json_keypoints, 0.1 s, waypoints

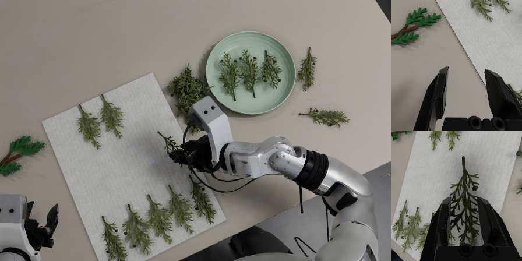R 306 4 68, 51 59 -62, 33 -80 -49, 29. L 292 275 90, 67 -35 -66, -45 -89 1, 41. Camera 89 54 926, 27 -11 -96, -36 -93 0
{"right": {"points": [244.8, -67.0, 142.8, 298.1, 23.7, 80.0, 314.3, -15.7, 56.0]}, "left": {"points": [211.6, 316.7, 169.1, 278.2, 247.9, 90.6, 305.7, 302.3, 89.9]}}

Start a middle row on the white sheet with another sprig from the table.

{"right": {"points": [251.3, -13.4, 146.6, 308.8, 59.0, 69.4, 314.7, 41.3, 60.0]}, "left": {"points": [209.6, 319.0, 167.6, 275.2, 250.7, 87.7, 302.9, 306.0, 87.1]}}
